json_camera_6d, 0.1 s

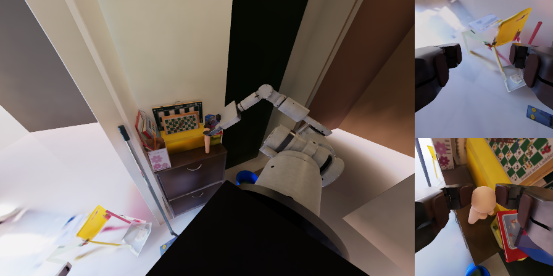R -16 -52 852, -70 42 58, 7 -76 64, 33. L -778 708 579, -55 27 79, 64 -47 61, 102. Base. Head -50 36. Camera 670, -1 -81 -58
{"right": {"position": [-0.016, -0.052, 0.852], "rotation": [-0.711, -0.493, -0.502, 0.074, -0.762, 0.643], "gripper": 0.033}, "left": {"position": [-0.778, 0.708, 0.579], "rotation": [-0.536, -0.840, -0.081, 0.643, -0.468, 0.606], "gripper": 0.102}, "base": [0.000, 0.000, 0.000], "head": [-0.871, 0.628]}

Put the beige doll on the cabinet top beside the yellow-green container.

{"right": {"position": [-0.016, -0.050, 0.853], "rotation": [-0.711, -0.492, -0.503, 0.074, -0.763, 0.642], "gripper": 0.033}, "left": {"position": [-0.778, 0.708, 0.579], "rotation": [-0.536, -0.841, -0.081, 0.643, -0.468, 0.606], "gripper": 0.102}, "base": [0.000, 0.000, 0.000], "head": [-0.871, 0.629]}
